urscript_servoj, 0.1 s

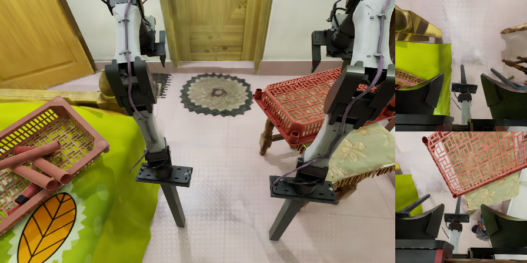R joints -11 87 111 -87 -6 -10, 283 -292 315, 47 1 -88, 1 -100 -1, 87. L joints 16 87 111 -86 6 7, 282 319 316, 49 3 -87, 13 -99 3, 87. Camera -406 2 720, 66 16 -73, 16 -98 -7
servoj([-0.1899, 1.5139, 1.9434, -1.5172, -0.1007, -0.1730]) # right
rq_move(0) # right
servoj([0.2852, 1.5139, 1.9377, -1.4936, 0.1062, 0.1259]) # left
rq_move(0) # left

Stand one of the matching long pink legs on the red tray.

servoj([0.4843, 1.5649, 1.8992, -1.4182, 0.1189, 0.0074]) # left
